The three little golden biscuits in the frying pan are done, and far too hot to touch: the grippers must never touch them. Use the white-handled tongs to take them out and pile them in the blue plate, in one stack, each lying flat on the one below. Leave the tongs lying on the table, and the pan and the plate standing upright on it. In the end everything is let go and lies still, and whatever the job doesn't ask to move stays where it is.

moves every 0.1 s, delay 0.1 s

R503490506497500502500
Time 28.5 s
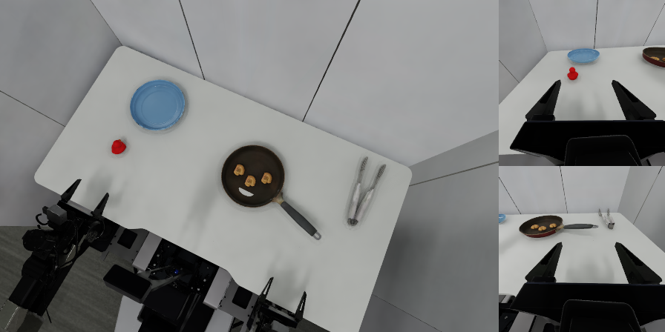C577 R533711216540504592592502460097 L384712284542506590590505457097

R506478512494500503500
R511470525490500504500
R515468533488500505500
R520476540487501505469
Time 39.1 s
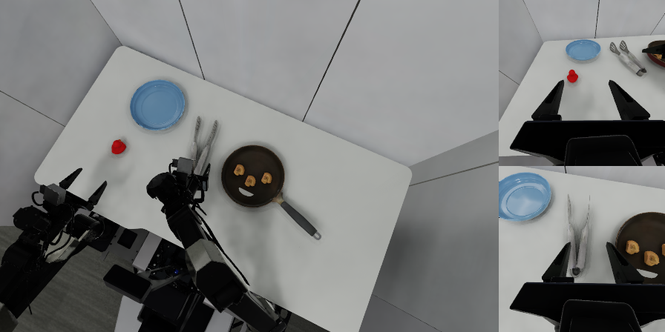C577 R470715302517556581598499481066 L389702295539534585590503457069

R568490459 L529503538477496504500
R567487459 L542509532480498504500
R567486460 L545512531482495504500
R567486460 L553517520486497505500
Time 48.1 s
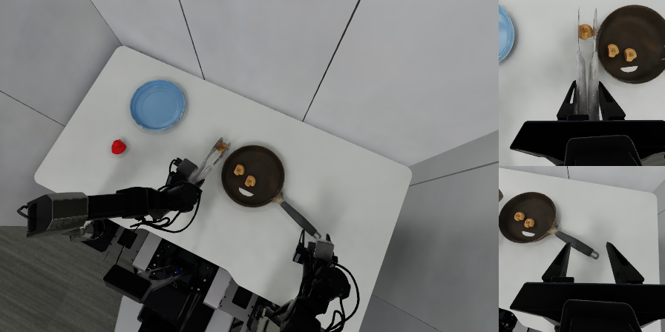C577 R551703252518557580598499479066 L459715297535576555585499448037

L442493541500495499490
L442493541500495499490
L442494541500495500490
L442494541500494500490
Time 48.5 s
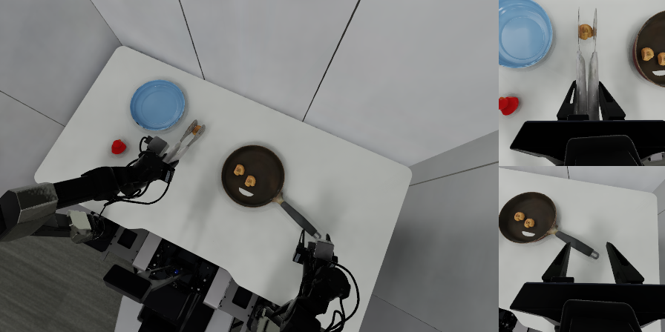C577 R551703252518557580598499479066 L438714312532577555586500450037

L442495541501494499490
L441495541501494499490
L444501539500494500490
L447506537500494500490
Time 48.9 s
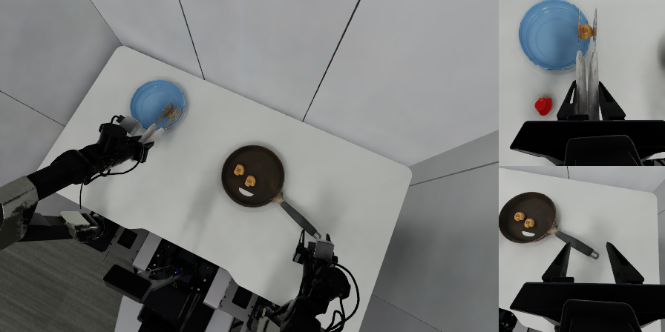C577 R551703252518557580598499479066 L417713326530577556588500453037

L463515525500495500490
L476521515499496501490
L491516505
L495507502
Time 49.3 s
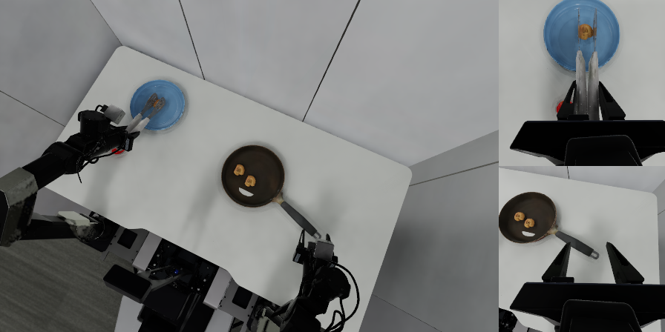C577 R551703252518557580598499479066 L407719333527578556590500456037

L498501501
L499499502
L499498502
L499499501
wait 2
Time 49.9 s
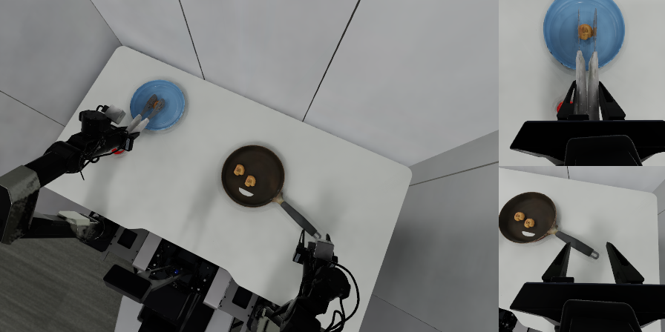C577 R551703252518557580598499479066 L407719333527578556590500457037

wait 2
L499505501
L499511501
L499513500
L499513499
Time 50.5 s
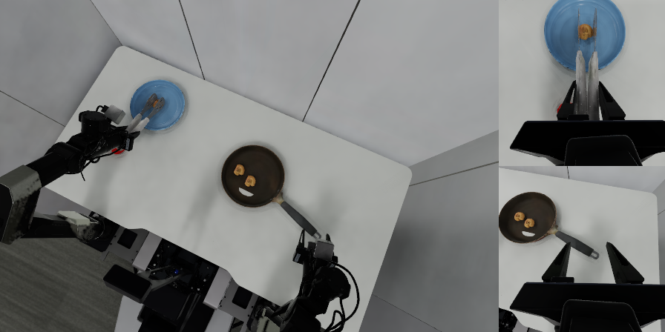C577 R551703252518557580598499479066 L407721333527577557590500457037

L500508499500500500514
L500505499500500500506
L500502500
L500501500499500500494
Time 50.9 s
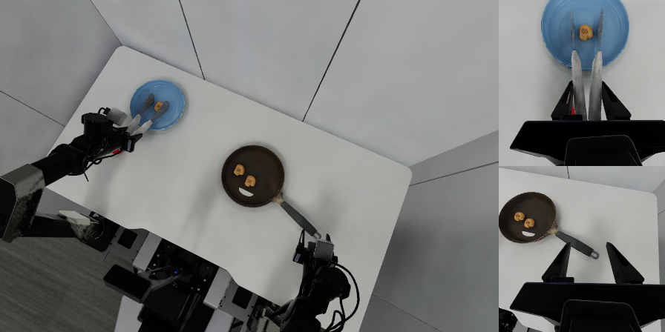C577 R551703252518557580598499479066 L407723333528577557590500457047

hold
hold
hold
L500501500500500500507
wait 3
L500486500
L500471500
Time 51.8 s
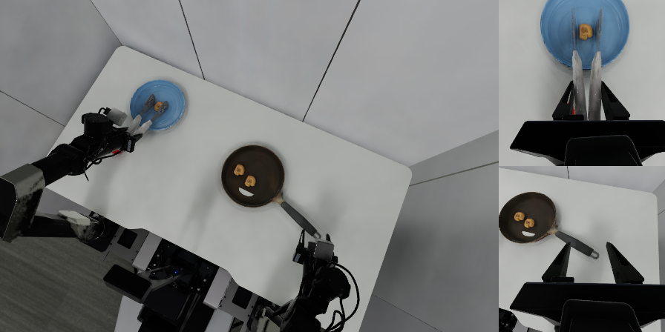C577 R551703252518557580598499479066 L407723333527579555590500457046

L517465488
L534467475502501499500
L550481459501505500504
L555490455501505500500
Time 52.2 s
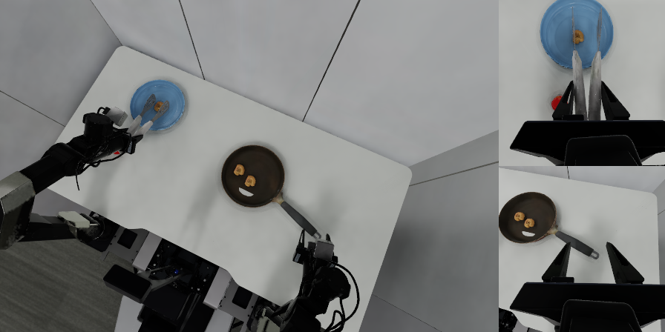C577 R551703252518557580598499479066 L416712326526578557591500458045

L557497452500506500500
L558498452500506500500
L558500452500506500500
L557501452500506500500
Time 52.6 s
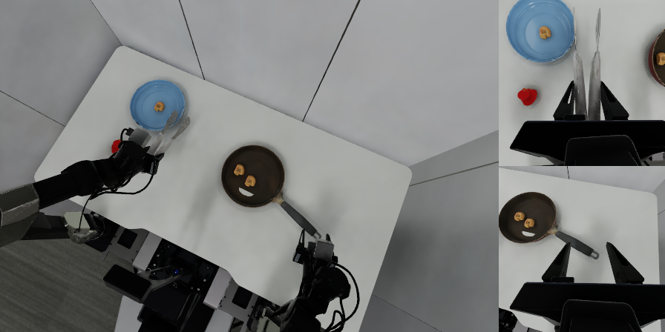C577 R551703252518557580598499479066 L436711309529578556589499455044

L557502452500505501500
L557502452500505501500
L558503451500505501500
L556503451500504501500
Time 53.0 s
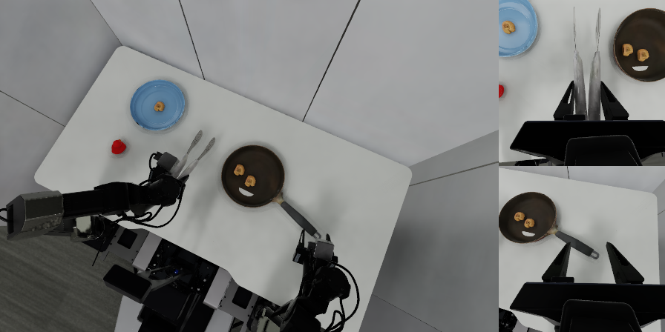C577 R551703252518557580598499479066 L457710292531578555588498452044

L556503451500504502500
L557504452500504502500
L555508454500504501500
L552514456
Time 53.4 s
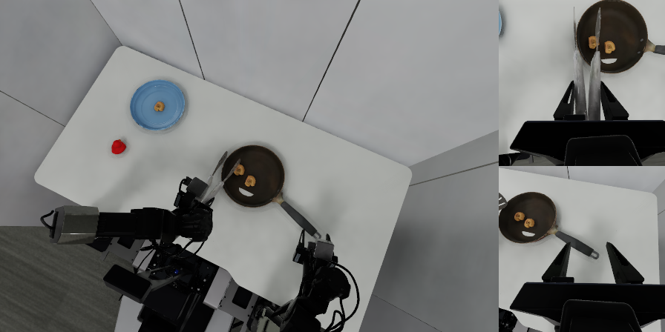C577 R551703252518557580598499479066 L477710275533578553586498450044

L538520467501501501500
L526525478501499501500
L511519490
L504507495
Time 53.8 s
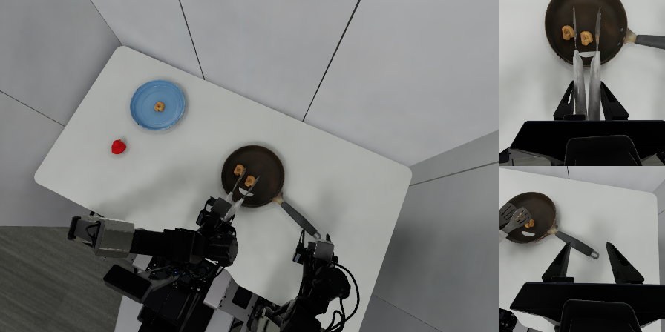C577 R551703252518557580598499479066 L488717266532578553587499450044

L501499497
L500497498
L500498498
L500499498
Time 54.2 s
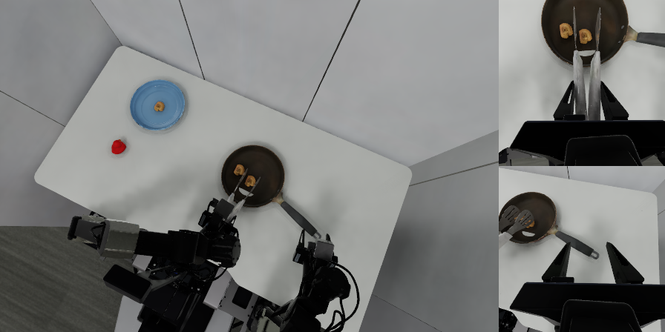C577 R551703252518557580598499479066 L488717266531578554587499450044

L500499498
hold
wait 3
L501505499500499500500
L502511497500498500500
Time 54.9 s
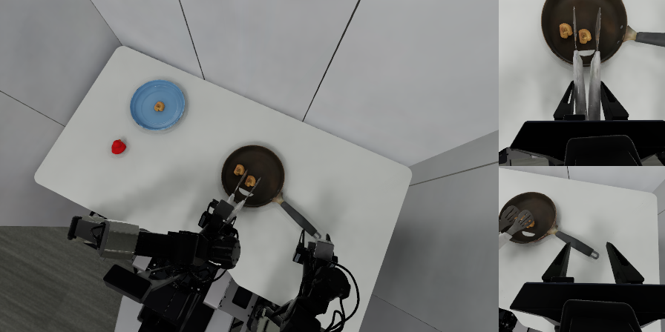C577 R551703252518557580598499479066 L488717266532578554587499451044

L503515497500498500500
L503516497500498501500
L503512498
L504509498
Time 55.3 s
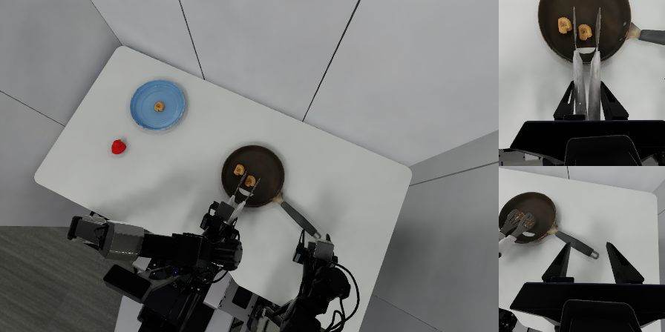C577 R551703252518557580598499479066 L489722264530578555588499453044

L503506499500499501490
L502503499
L501502500500500500486
L501502500500500500489
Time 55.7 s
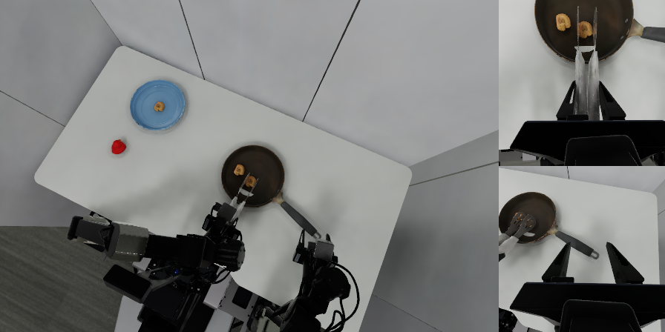C577 R551703252518557580598499479066 L490723264530578555589499454038

L500502500500500500490
L500501500500500500491
L500501500500500500491
hold
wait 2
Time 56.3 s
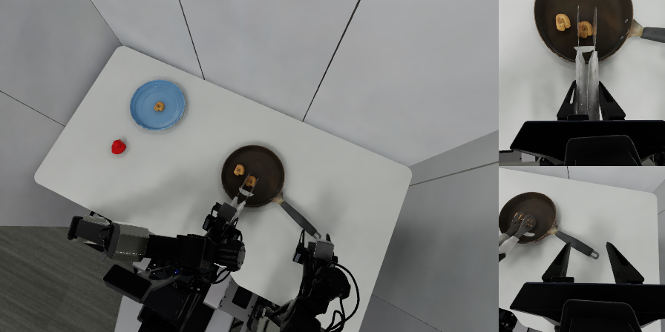C577 R551703252518557580598499479066 L490723264530578555589499454037

hold
L495488502500502500490
L490475505500504500490
L475466518500504499490
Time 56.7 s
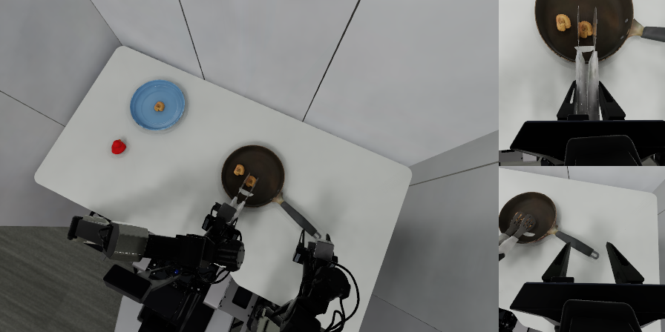C577 R551703252518557580598499479066 L489721264530578555587500452037

L462464530499503498490
L449475543
L445483548500497497490
L442491548500496498490
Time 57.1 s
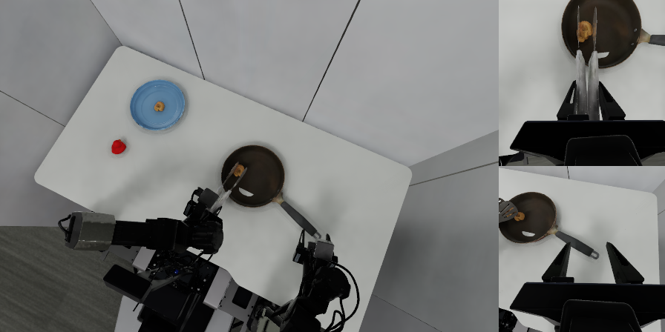C577 R551703252518557580598499479066 L473713277532579553586500448037

L443492547500497499490
L444492548500497498490
L444492548501496498490
L443493548501496498490
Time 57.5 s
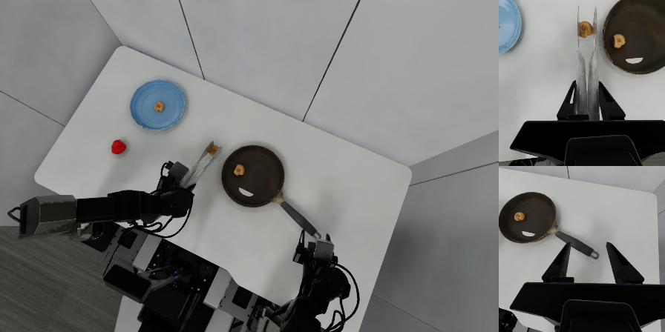C577 R551703252518557580598499479066 L452713294530579553586501450037

L444494547500496498490
L443494547501495498490
L443495547501495498490
L444495547501495498490
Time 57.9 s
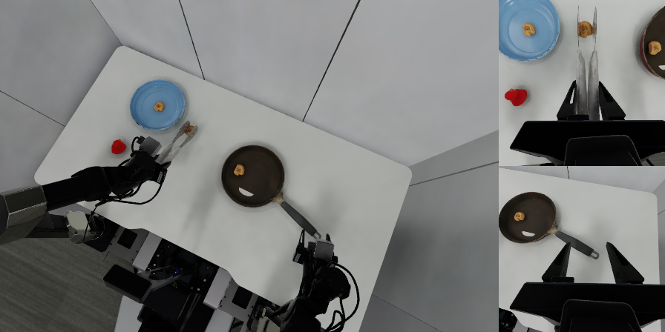C577 R551703252518557580598499479066 L432713311530580553587501450037

L443495548501495498490
L445498546501495498490
L447501544501495499490
L460507533501495500490
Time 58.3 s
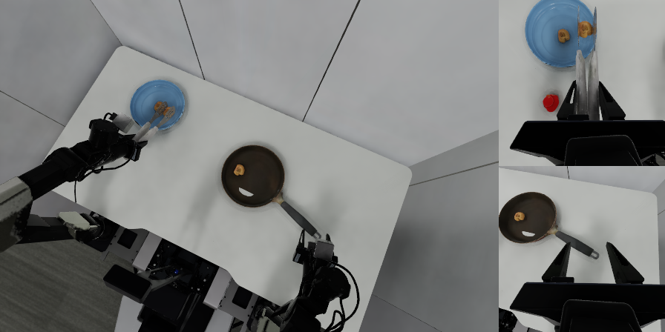C577 R551703252518557580598499479066 L413712327530579554588499452037

L473513523501496500490
L487511510
L494505504
L499500502
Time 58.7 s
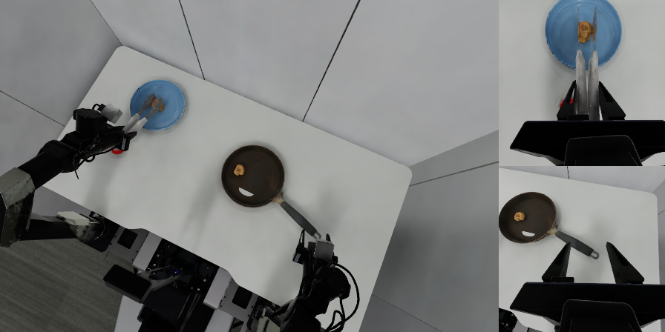C577 R551703252518557580598499479066 L406717332528579554589500455037

L499498503
L499498502
L499498502
L500498502
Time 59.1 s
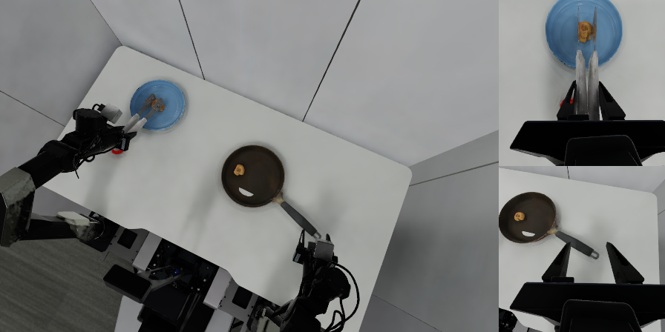C577 R551703252518557580598499479066 L406716332528579555589500455037

L500498502
hold
hold
hold
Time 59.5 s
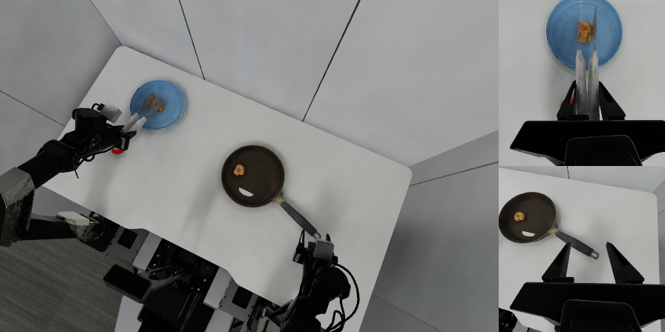C577 R551703252518557580598499479066 L406716333528578555589500455037

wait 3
L500506499
L500512499
L500514498
L500514498
L500508499499500500514
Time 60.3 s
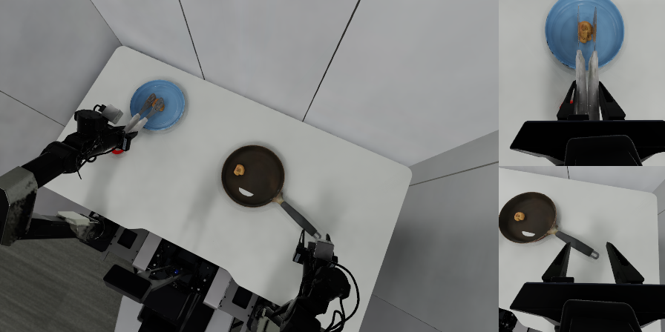C577 R551703252518557580598499479066 L406719333529578556589500455037

L500504498499500501506
L500502499
L500502498499500500494
L500502498
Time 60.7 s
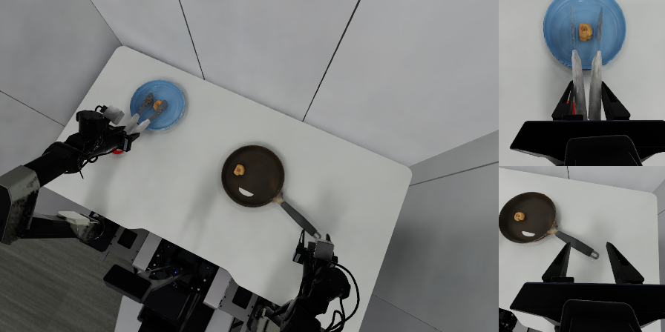C577 R551703252518557580598499479066 L406720333529578556589499455046

L500502498
hold
L500501499500500500507
hold
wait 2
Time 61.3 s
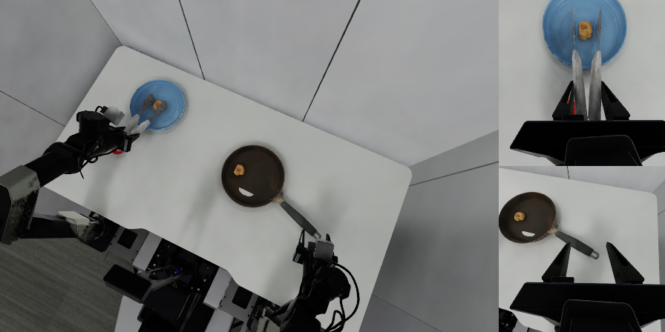C577 R551703252518557580598499479066 L406720333528578555589499455046

hold
L501485500
L502471499
L522468486
L541475471502500500500
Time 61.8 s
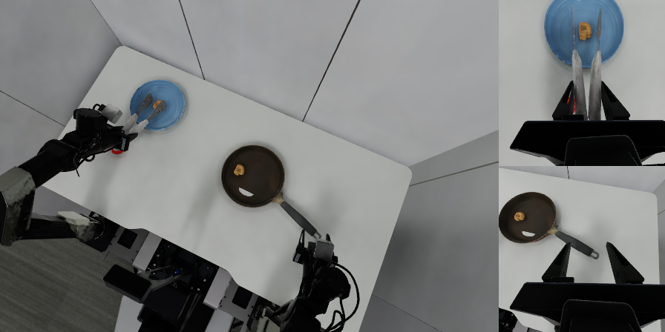C577 R551703252518557580598499479066 L407714331526579555590500457046

L556488456500503500504
L559493455501503500500
L559496453500504500500
L560498453499504500500
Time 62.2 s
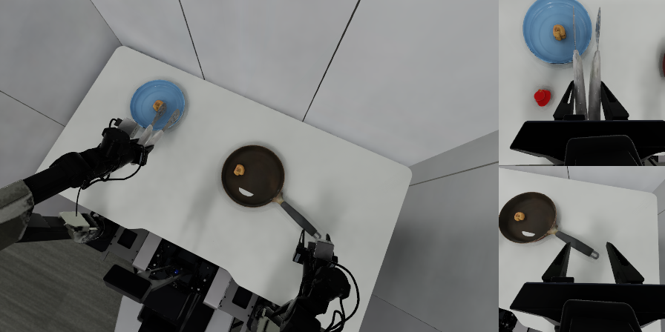C577 R551703252518557580598499479066 L428710315526579556591500458044

L560500454499503501500
L560501454500503501500
L559502453499503502500
L559502453499503502500
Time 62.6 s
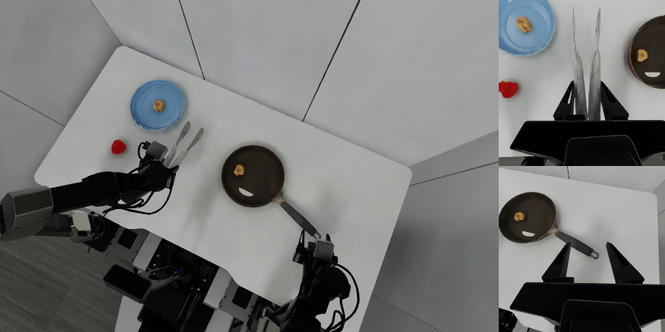C577 R551703252518557580598499479066 L449709298526579555591499458044

L560502454
L560503454500502501500
L557508455499501502500
L555512457499500502500
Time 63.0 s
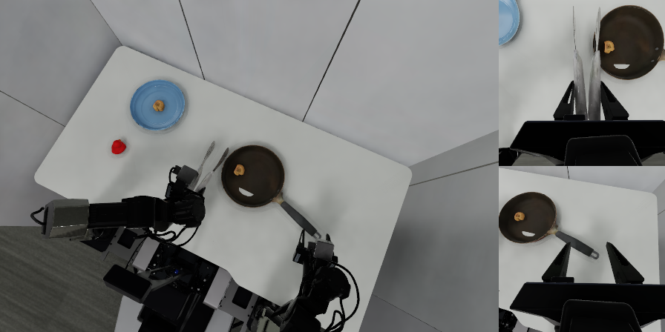C577 R551703252518557580598499479066 L470709282526580554591498458044

L541520469
L528526480501499501500
L512519491
L504507496
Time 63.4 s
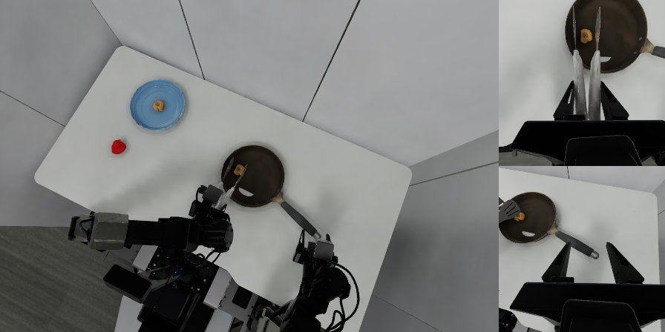C577 R551703252518557580598499479066 L482716273524581554591500459044

hold
L500497500
L500497500
L500498500
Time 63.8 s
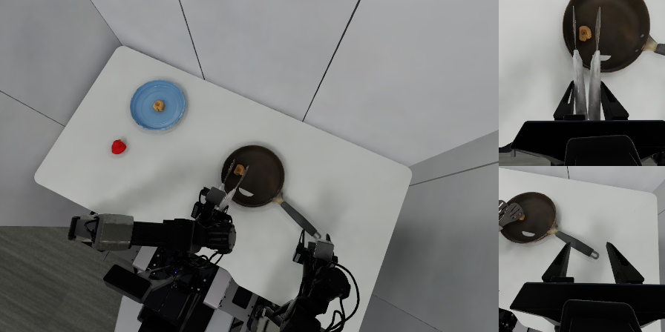C577 R551703252518557580598499479066 L482716273524580554591500460044

hold
hold
hold
hold
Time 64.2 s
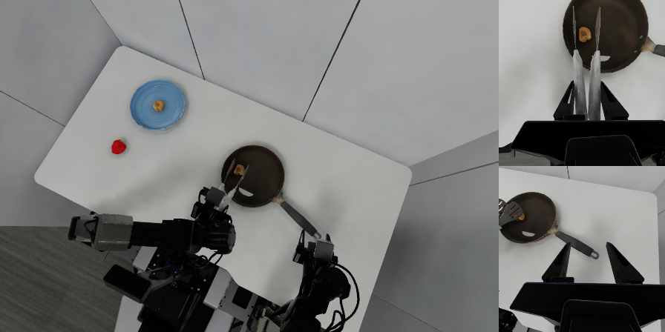C577 R551703252518557580598499479066 L482716273524580555591500460044

hold
L501505500
L502511500
L501514500
L500513500500499501500
L501509500
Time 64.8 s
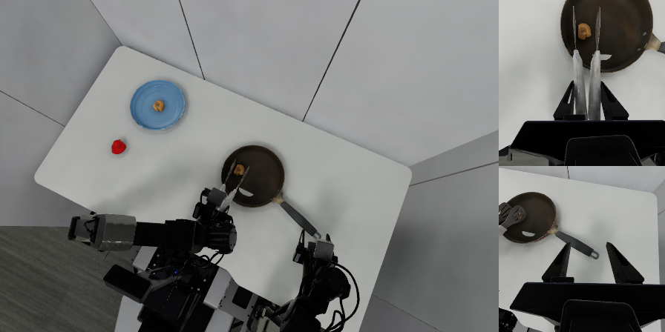C577 R551703252518557580598499479066 L482720273524580555592500460044

L502507499
L502505499500500500490
L501503500
L501502500500500500486
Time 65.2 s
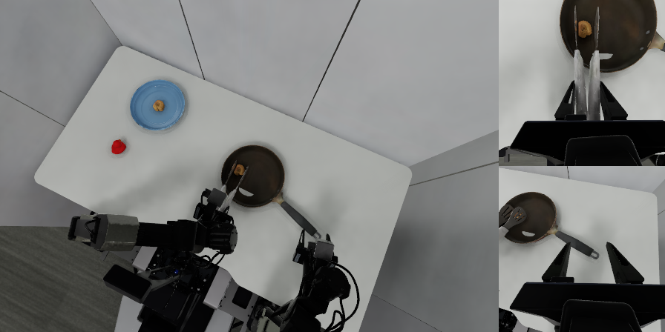C577 R551703252518557580598499479066 L482721273524580555592500460038

L500502500500500500489
L500502500500500501490
L500502500499500501490
L500501500499500500490
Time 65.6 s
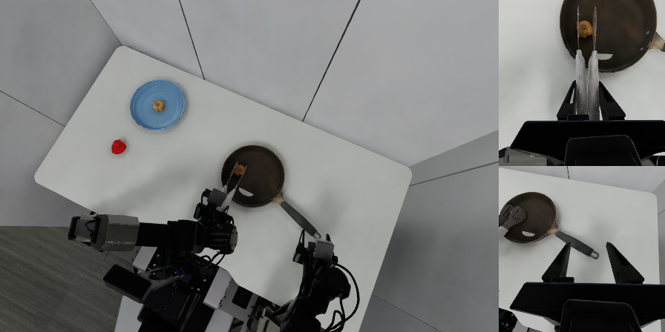C577 R551703252518557580598499479066 L482721273524580555592500460037

hold
hold
hold
hold
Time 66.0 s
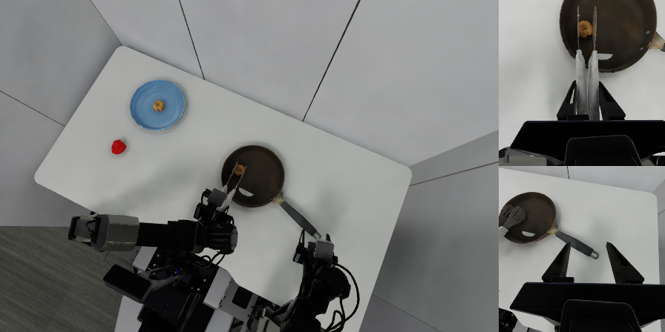C577 R551703252518557580598499479066 L483721273524580555592500460037

L496487501500503500490
L492473503500505501490
L476466517500504500490
L464465531501503497490
L449476544
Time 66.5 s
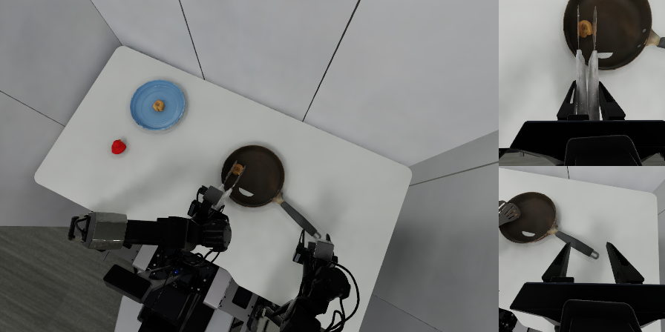C577 R551703252518557580598499479066 L476714277526581552588502453037

L443484546501499497490
L440490547501498498490
L441491547501497498490
L442491547501497498490
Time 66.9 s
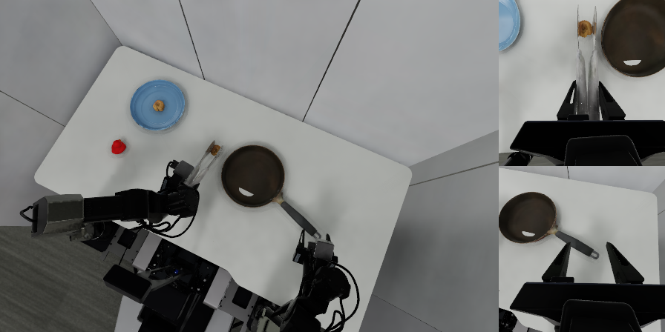C577 R551703252518557580598499479066 L455712293526582551588502452037

L441492547501497498490
L441492547501497498490
L441493547502497498490
L441493547502496498490
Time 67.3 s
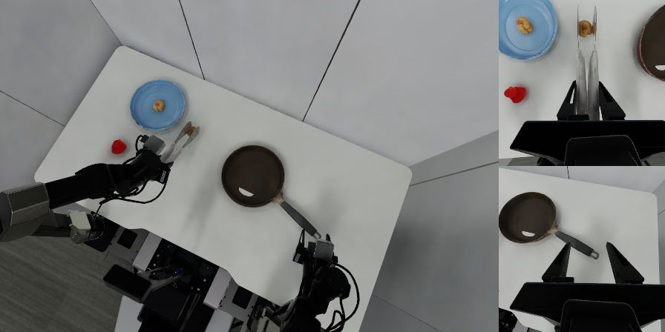C577 R551703252518557580598499479066 L434711310527582550587501451037

L441494546502495498490
L443495545502496499490
L444497544502496499490
L456500535502496500490
